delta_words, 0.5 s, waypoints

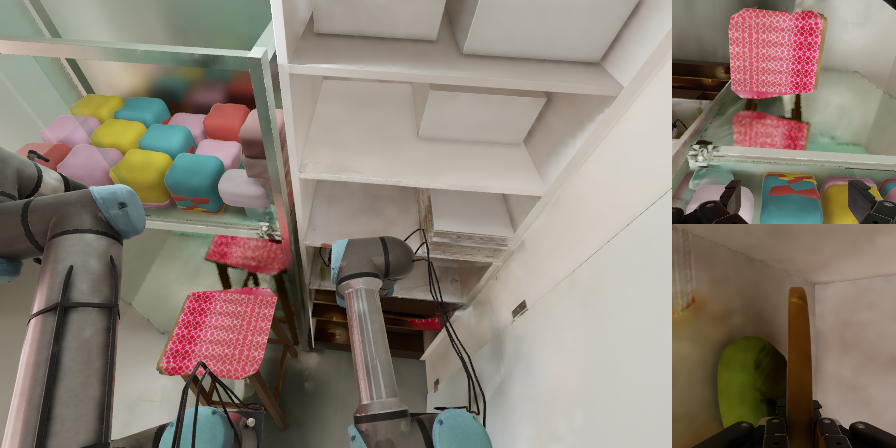R 97 1124 836, 16 50 85, 9 -87 49, 19. L -463 515 434, 1 90 44, -100 0 2, 87. Camera 917, 2 77 64, 100 -2 0

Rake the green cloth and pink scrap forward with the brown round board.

R left 34 up 13 near 116 tipnear 2 tipleft 1 close 19
